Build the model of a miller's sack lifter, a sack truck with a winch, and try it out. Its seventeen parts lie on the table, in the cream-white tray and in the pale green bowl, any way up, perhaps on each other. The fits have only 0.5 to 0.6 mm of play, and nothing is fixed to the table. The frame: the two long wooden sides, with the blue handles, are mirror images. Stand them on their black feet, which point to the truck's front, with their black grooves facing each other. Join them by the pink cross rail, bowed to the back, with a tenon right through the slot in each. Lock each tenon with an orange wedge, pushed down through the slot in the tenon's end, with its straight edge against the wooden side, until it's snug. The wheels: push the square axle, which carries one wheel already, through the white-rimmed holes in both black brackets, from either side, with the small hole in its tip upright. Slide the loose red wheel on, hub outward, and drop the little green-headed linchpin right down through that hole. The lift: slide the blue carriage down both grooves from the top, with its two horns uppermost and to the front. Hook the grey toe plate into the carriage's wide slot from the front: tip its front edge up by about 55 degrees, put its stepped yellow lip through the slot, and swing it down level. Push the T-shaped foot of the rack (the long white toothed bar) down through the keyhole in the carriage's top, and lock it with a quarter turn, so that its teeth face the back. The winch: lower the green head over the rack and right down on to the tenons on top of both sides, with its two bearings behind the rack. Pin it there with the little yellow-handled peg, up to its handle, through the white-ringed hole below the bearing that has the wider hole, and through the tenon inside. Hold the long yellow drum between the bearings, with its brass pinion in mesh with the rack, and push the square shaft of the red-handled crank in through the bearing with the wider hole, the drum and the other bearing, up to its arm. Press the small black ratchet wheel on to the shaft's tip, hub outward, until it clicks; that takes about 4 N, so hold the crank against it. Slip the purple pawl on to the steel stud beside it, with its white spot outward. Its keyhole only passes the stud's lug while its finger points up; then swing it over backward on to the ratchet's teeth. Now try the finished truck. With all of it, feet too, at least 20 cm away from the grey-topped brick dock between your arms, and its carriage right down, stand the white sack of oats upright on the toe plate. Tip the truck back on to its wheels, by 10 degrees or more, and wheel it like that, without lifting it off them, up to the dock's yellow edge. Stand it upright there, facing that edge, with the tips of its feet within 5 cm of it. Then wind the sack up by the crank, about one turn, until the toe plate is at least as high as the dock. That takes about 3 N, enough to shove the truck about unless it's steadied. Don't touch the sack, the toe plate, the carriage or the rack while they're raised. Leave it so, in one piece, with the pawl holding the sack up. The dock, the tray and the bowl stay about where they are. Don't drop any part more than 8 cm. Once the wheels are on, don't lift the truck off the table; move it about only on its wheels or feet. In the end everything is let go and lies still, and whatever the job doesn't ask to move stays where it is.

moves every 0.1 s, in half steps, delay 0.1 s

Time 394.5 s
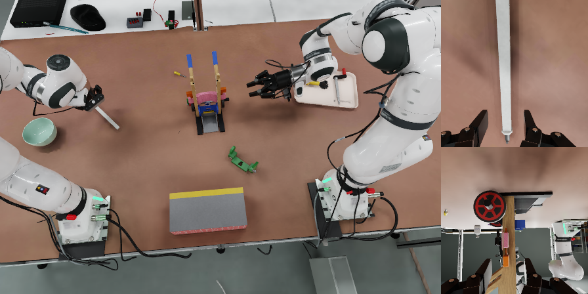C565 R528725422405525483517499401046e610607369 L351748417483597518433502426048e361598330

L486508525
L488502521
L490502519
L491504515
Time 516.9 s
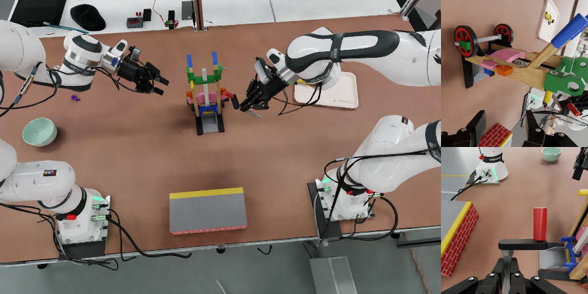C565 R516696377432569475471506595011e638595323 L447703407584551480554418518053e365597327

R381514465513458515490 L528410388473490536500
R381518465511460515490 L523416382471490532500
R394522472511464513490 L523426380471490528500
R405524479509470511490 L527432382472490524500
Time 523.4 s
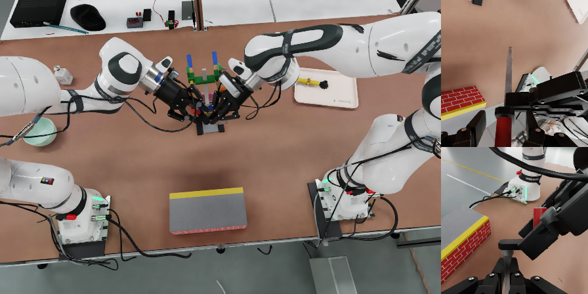C565 R490697366434562457441493580011e615595334 L485691367573562472567439541053e372594301

hold
L496498498
L496500498
L496500498
L496500498
L496500498
L496500498
L496500500
L496500500
L496498500
L496498498
L496498498
L496500498
L496502498
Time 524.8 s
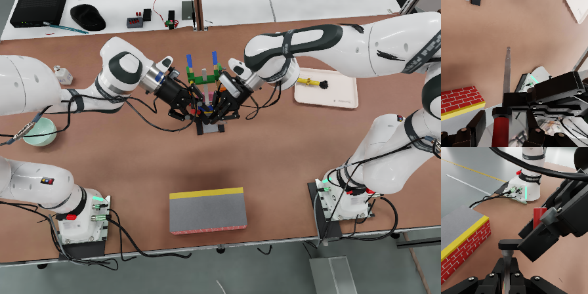C565 R490697366434562457441493580011e615595334 L485691367574562472567438541053e373594301

L496502498
L496502498
L498502498500500502460
L498500500498500502460
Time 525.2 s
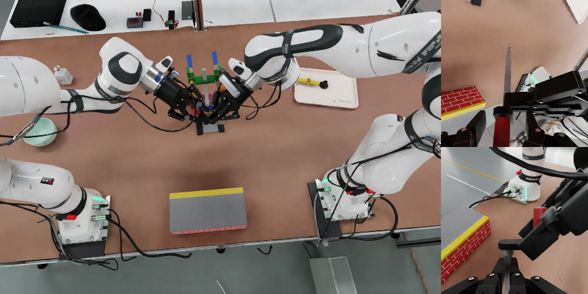C565 R490697366434562457441493580011e615595334 L485691367573562472567439541052e372594301

L498500500498500502460
L498500500498500502467
L500500500498500502478
L500500500498500502478
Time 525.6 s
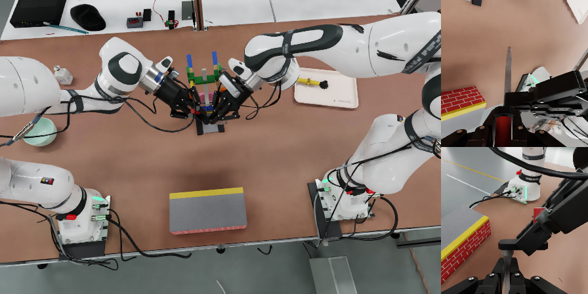C565 R490697366434562457441493580011e615595334 L485691367573562472567439541022e372594301

L500500500498500502478
hold
hold
hold
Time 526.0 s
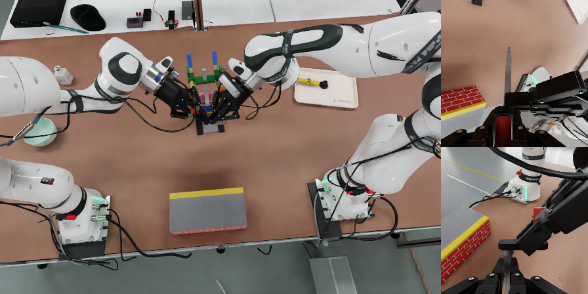C565 R490697366434562457441493580011e615595334 L485691367573562472567439542022e372594301

hold
hold
hold
hold
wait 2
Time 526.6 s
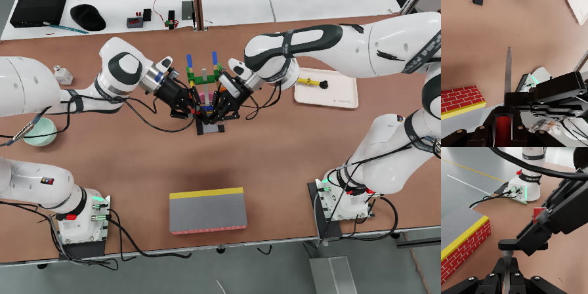C565 R490697366434562457441493580011e615595334 L485691367573562472568440542022e372594301

hold
hold
hold
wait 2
R500500502500500500514
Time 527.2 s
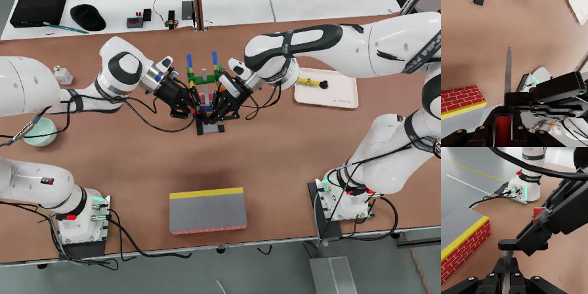C565 R490697366434562457441493580011e615595334 L485691367573563472568440542022e372594301

R500500502500500500508
R500500502500500500508
hold
hold
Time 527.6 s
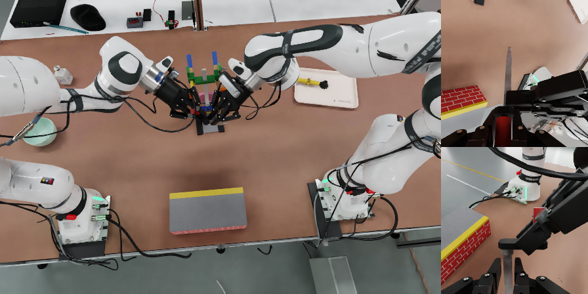C565 R490697366434562457441493580020e615595334 L484691367572563471568440541022e372594301

hold
hold
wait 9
R513488509
R526476518
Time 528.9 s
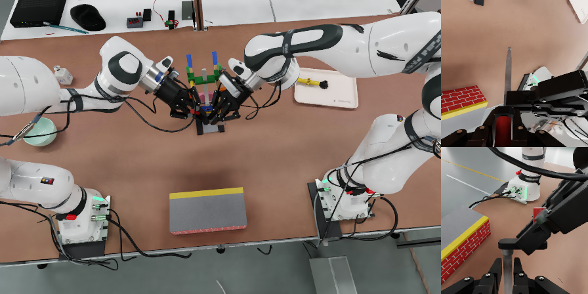C565 R490697366434562457441493580019e615595334 L484691367572563471568440541022e373594301

R538464523
R550454523
R556446521
R559442513
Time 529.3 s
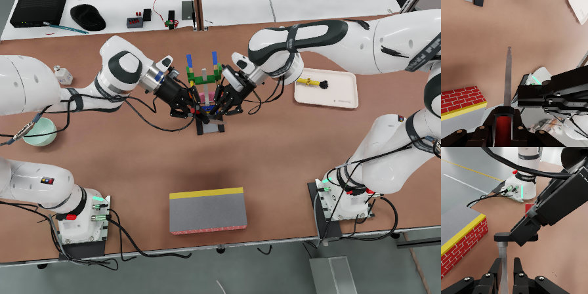C565 R493695371434562459442492581019e617594333 L484691367573563472568440541022e373594301

R548458502
R537474489
R528488480498494498500
R524498478498494496500
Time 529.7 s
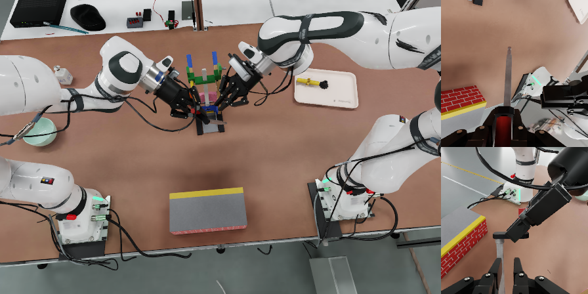C565 R497688375432561459443491582019e622594332 L485691367573562471568439542022e373594301

R522500478498494496500
R522500480498494498500
R520496484
R515494489
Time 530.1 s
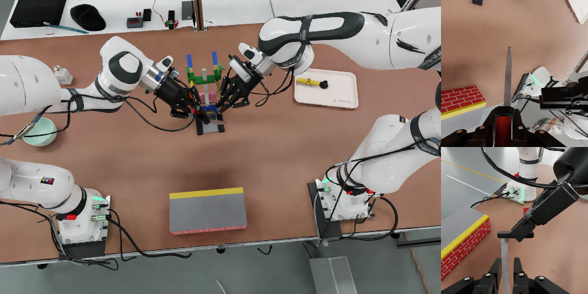C565 R498689373434562457441493580019e623594332 L485691367573562471568439542022e373594301

R510494495
R506496499
hold
hold
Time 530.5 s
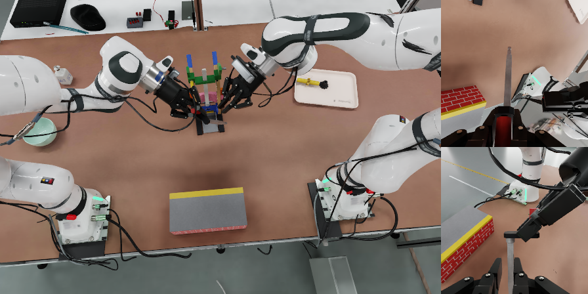C565 R500688372434562457440493580019e625594331 L485691367573562471568439542022e373594301

R498502502
R496502502
R496502502
R496502502
R496502502
R496502502
R496502502
R496502502
R496502502
R496502502
R496502502
R496502502
R496502502
R520512518500500498533 L469486509503506492490
R543522536500500498533 L440472519505514484490
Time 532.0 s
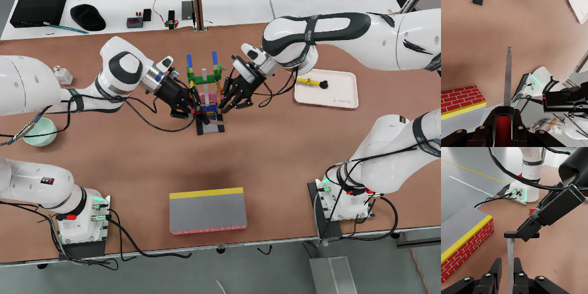C565 R500688372434562457440493580019e625594331 L485691367573562472568439541022e372594301

R575534557500500500532 L405456530506522476490
R598542571500500500521 L382444540509524471490
R612548576502500502509 L367440546513526471490
R614548574 L361444546516526473490
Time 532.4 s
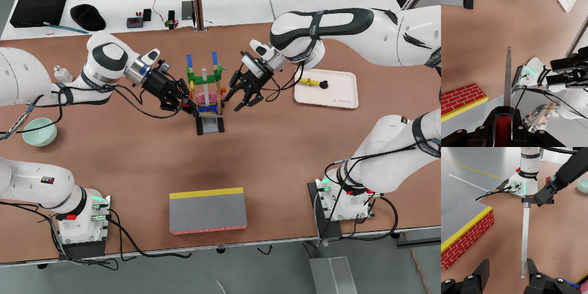C565 R510692380435563457441494581052e626594332 L474685373578552467562429533022e370594302

R612546572502500500500 L361450546518526480490
R610546570502500498500 L365452548520526482490
R606544570505508490500 L373454555520524484490
R604544568507514485500 L380456564519524486490
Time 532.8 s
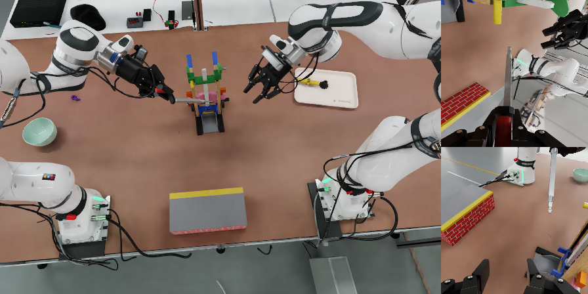C565 R528698393435564459443495582052e627594333 L455677381582543464552417519022e367594304

R599540563508518481500 L387464570517522487490
R595538563508524477500 L393472575515522489490
R595538565508528475500 L398480583513522491490
R597536565510530473500 L399484591511522493490
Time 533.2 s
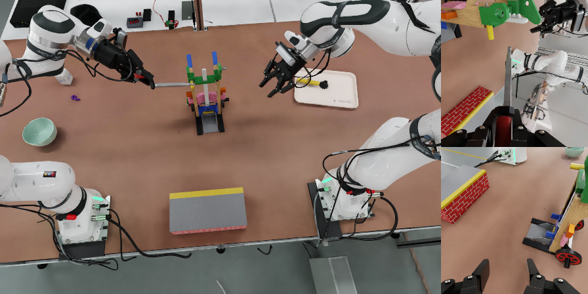C565 R543704404439572466450499587052e628594334 L440670391584540463545411506022e364594309

R603536565510530473500 L402490604506520497490
R606536568511532471500 L405494616504518498490
R608536568511532471500 L418504625500516502490
R610538570511534471500 L432512632498514504490
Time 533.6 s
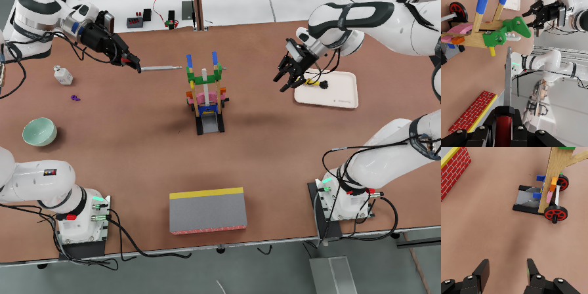C565 R559710416447582478464502593052e628594333 L428666406584538462540408498022e361596322

R608540570513534471500 L455524626495512506490
R610546572511534469500 L473532620495512508490
R608550574511532469500 L488536593493510507490
R608556576511532467500 L498536572493510509490
